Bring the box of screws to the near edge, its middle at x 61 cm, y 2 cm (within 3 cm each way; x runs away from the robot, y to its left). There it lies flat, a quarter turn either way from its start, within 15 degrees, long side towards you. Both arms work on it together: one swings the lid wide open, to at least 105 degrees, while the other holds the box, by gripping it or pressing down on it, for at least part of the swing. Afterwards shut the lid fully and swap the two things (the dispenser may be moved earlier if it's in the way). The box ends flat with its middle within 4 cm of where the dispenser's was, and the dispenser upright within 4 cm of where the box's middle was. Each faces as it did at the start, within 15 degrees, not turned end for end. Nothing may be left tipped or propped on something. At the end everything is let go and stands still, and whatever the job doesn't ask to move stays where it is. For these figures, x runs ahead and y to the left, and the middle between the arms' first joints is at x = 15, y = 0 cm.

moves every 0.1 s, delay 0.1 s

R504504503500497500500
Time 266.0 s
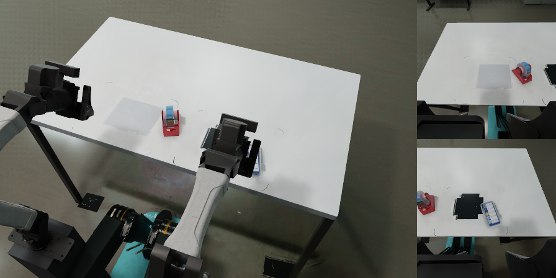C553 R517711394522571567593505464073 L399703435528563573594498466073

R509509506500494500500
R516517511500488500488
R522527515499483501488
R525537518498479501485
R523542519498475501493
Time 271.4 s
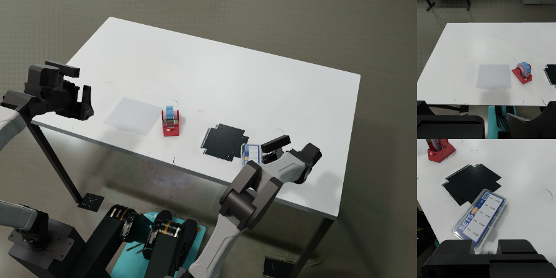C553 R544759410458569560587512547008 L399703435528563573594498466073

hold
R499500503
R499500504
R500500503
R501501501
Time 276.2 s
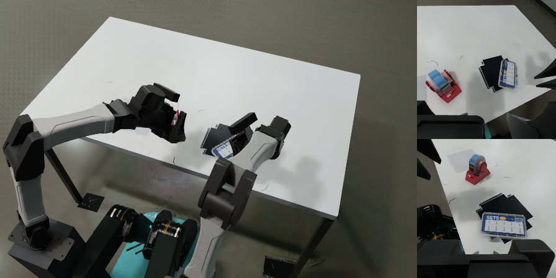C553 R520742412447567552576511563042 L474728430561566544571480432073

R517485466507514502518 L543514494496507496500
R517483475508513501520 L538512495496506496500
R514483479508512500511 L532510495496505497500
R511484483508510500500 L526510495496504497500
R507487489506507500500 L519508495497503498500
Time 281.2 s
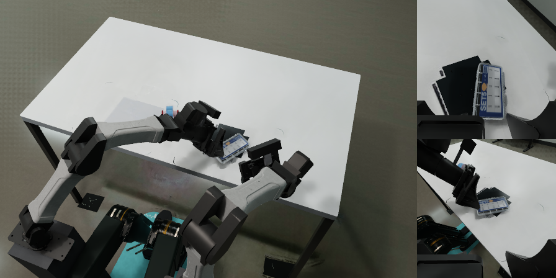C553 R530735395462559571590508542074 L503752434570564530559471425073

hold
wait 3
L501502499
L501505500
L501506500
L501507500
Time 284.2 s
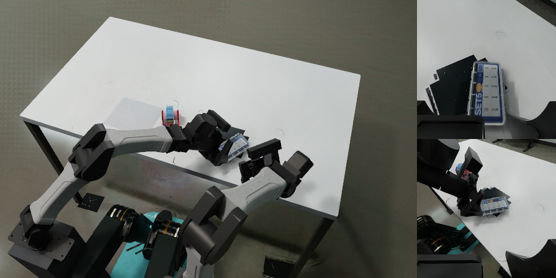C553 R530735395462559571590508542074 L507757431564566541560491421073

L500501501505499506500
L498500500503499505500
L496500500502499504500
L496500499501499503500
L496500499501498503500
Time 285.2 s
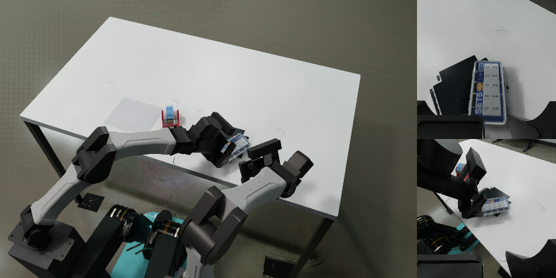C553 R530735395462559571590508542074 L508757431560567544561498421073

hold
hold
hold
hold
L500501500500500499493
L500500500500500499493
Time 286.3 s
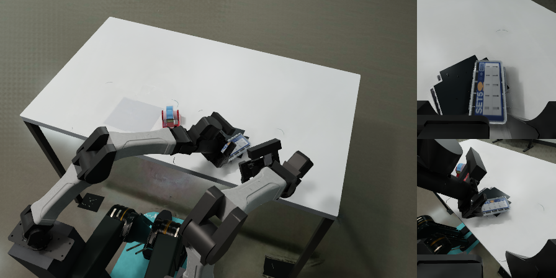C553 R530735395462559571590508542074 L508757431559567545561498421068

L491473500500509500490
L482462501500513500490
L483462498500513500490
L473459502500514498490
L469458506502515496490
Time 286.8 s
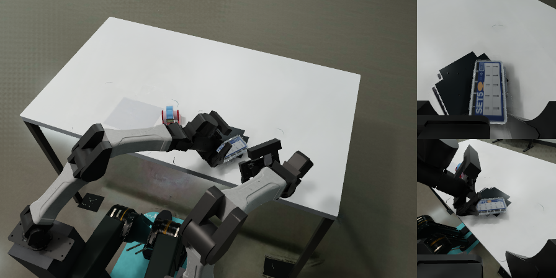C553 R530735395462559571590508542074 L502756431560571537553499415067

L463457507502517495490
L477457509504514493490
R496500503500501500500 L480459510505515491490
R492500505501502500500 L478461508505517491490
R488500508501503500500 L471464505504520491490
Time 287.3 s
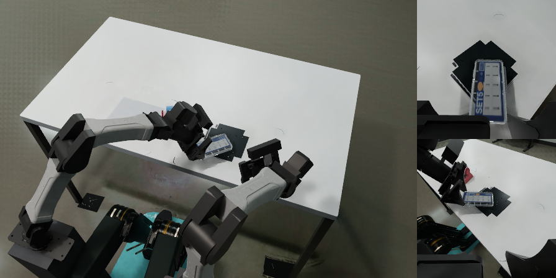C553 R530736395462559571591510541074 L486753434563574525541497409067

R491496508502503498500 L481462505505517490490
R488491515503503497500 L479464510506517490490
R485490519504505497500 L477467510506518490490
R480491521504506498500 L471470508505521490490
R484492518504506498500 L478471506505518491490
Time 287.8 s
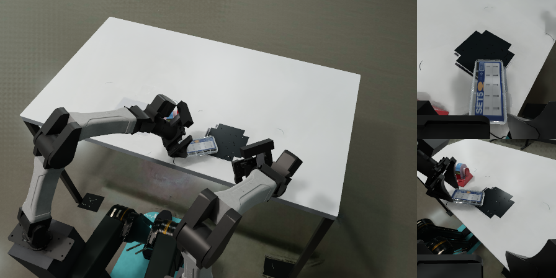C553 R523737398464559572592510538074 L473753437568573512524494403067

R482491521504508498500 L476473506505518492490
R478491526505510498500 L473474504505519492490
R469491530505512498500 L468476501504521492490
R467490532506513499500 L469477500503520493490
R470488533507515499500 L471477502504518493490
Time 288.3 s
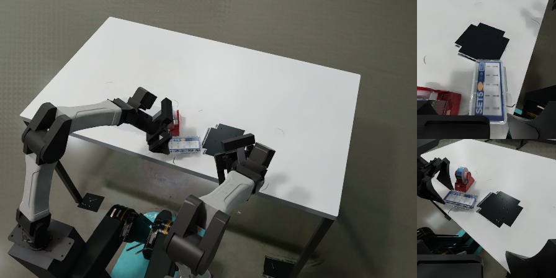C553 R509739405469560574594509532074 L459753441571571501507494400067

R473488534507516499500 L476478501504518493490
R483487527507513499500 L486476497504515493490
R482487526507513500500 L494480496503513493490
R481489525506513500500 L500483498503510493490
R479492524505513500500 L502485500503509493490
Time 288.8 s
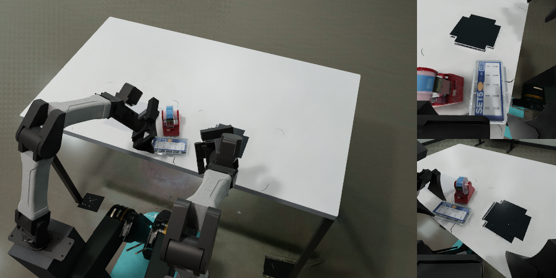C553 R499737415480557580598507519074 L450754442570570492494494400067

R481494520505509501500 L504486501503507493490
R487497517504509501500 L504489502502505494490
R491499515503508501500 L504492503501504494490
R490501513502507501500 L505494503501504495490
R488500512502505501500 L505495503500503495490
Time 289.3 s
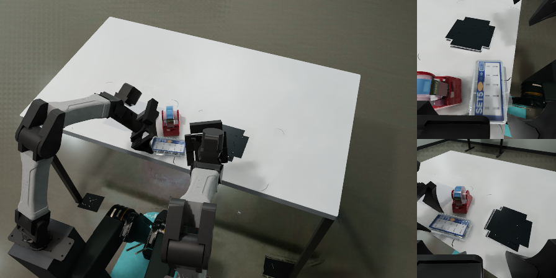C553 R493736420487555583599506511074 L450755442571569489489496401067

R488498512502504501500 L505495503500503495490
R493497510502503501500 L506491503501502495490
R496496509502503501500 L506492504501502494490
R497495508 L506494504501503494490
R497494508 L506497505501503494490
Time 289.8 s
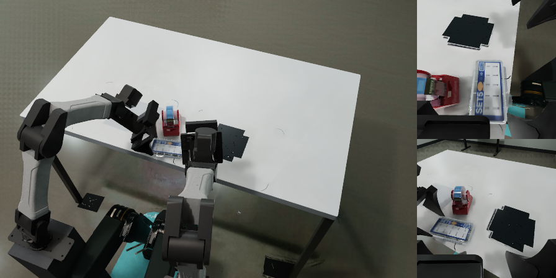C553 R491738421490555583600506508074 L450756442571569488488496401067

R496494508 L506498505501503495490
R495494508 L505497504501502496490
R496495508 L505496504501502496490
R498494506 L504496504501501497490
R500494505 L504496504501501497490
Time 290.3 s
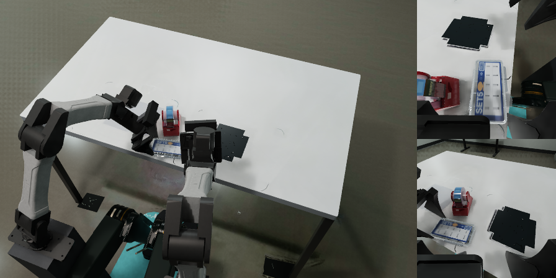C553 R490737422490554583599507508074 L451757442572568487486496401067

R500496503 L504496503501501497490
R500498501 L504496503501501497490
L504496503501501497490
L504496503
L503496502
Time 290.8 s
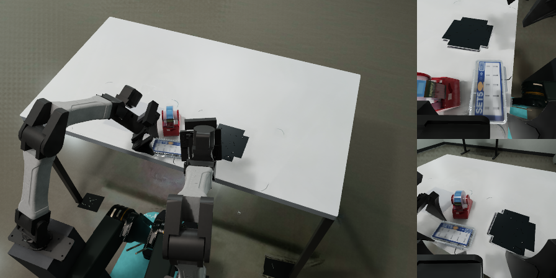C553 R490736423490553584599507507074 L451757443573567487486497401067

L502496502
L501496501
L501496501
L501496501
L501496501
L501497502
L501497502
L500498501
hold
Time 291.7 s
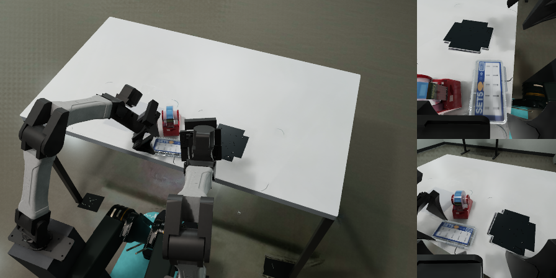C553 R490736423490553584599507507074 L452756443574566487485497401067

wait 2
L500499499500500500514
L500499499500500500508
L500499500500500500506
hold
L497501500
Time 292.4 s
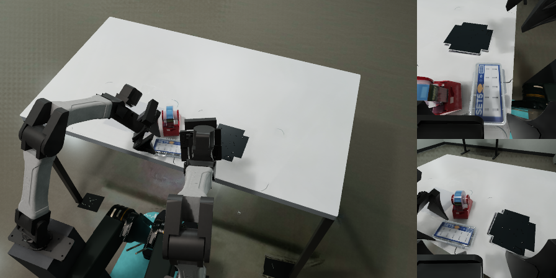C553 R490736423490553584599507507074 L452756443575565487485497401073

L497501500
L492497501
L487493502
R495501505 L480487502500499500500
R490501511 L476480501500498498500
R481501522 L479477495500495491493
R475502530 L483480488499492485493
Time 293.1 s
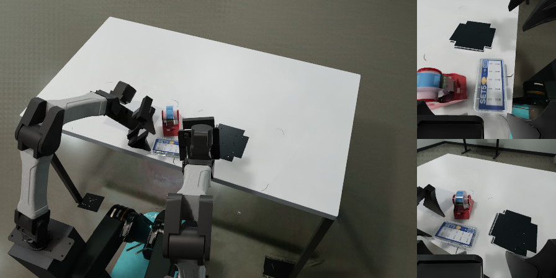C553 R487736426489553584599506509074 L446752446577564491488500401070

R482502523 L492490485497494487487
R483502523 L500495489497494487487
R483502525500504500500 L505496493499493486493
R478502533501504500500 L503495490499492484487
R473504534500503500500 L503495491499491483487
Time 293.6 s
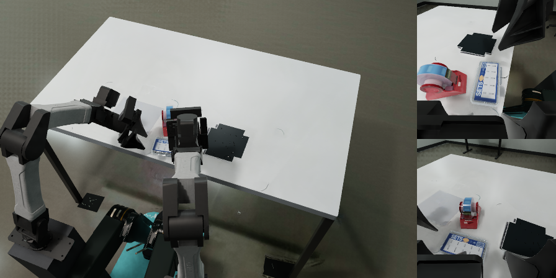C553 R477736437489553584599505509074 L442752440586551496496498400045

R472506532500503500500 L504495496501491482487
R475506532499504500500 L505496498501491482487
R485505522499504501500 L506494499501493486487
R489506521499504501500 L506490502501495490489
R492508519498504500500 L505488504502498494490
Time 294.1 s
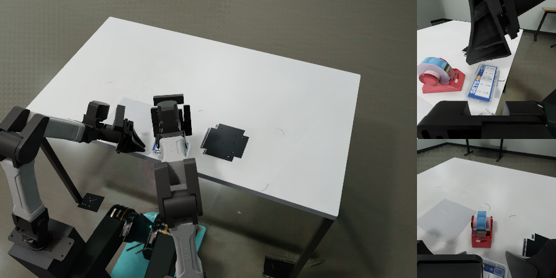C553 R465737449490552585599505509074 L441753438593537505506497400018

R491509521498503500500 L503491501501499496489
R490511517 L500496497499499498506
R492511509 L500498496
R497511508 L499499495
R500511509 L499501496
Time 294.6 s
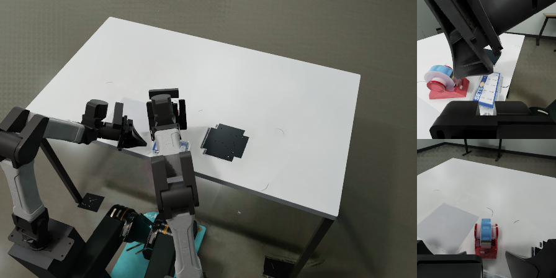C553 R462739456491553584600505507074 L442751439594533506507498400002

R501510510 L499502497
R501511509 L499502498
R502511509 L500501499
R502511509 L500501499
R502510509
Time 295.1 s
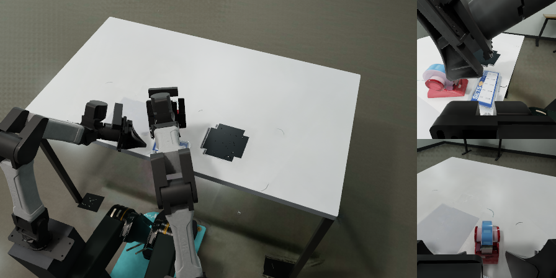C553 R461740459491553584600505507074 L442751438594533506508497400002

R502509506
R503507503
R503506502
R503506502
R503506502
R503506501
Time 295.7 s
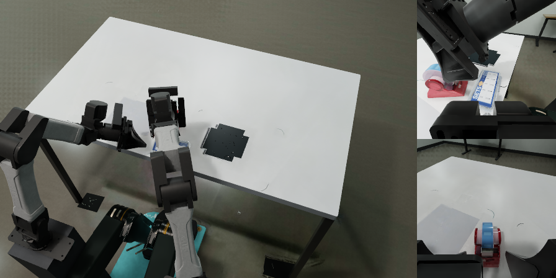C553 R461741460491553584600505507074 L442751438594533506508497400002

R502504500
hold
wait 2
R500503505
R500505510
R500508514
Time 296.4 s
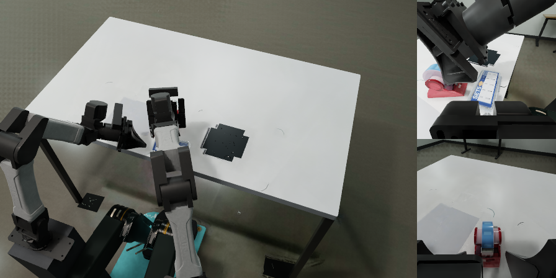C553 R460743461491554584600506507074 L442751438594533506508497400002

R501509514
R502509514
R502508515
R503507514
R504506512
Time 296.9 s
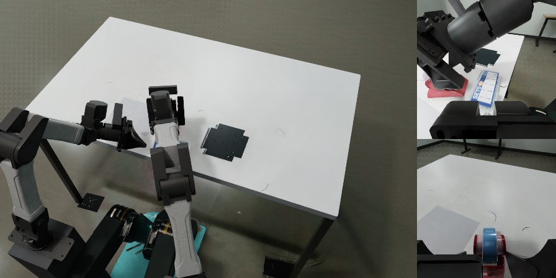C553 R459746468491553584600506507074 L442751438594533506508497400002

R504508509
R504509505
R504512503
R504514503
R504515504497500500500
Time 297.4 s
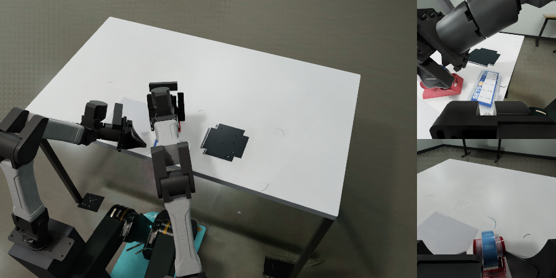C553 R459745472492551586600506506074 L442751438594533506508497400002

R504517504497499500500
R504517500496499500500
R503518498495499500500
R503518496495499499500
R503518496495499499500
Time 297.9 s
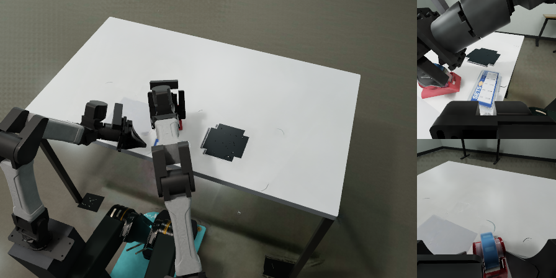C553 R460745474493550586600506505074 L442751438594533506508497400002

R502518495495499500500
R502518495495499500500
R502518495495499499500
R502517495495499499500
R502517494495499500500
R501516494495499500500
R501516494495499500500
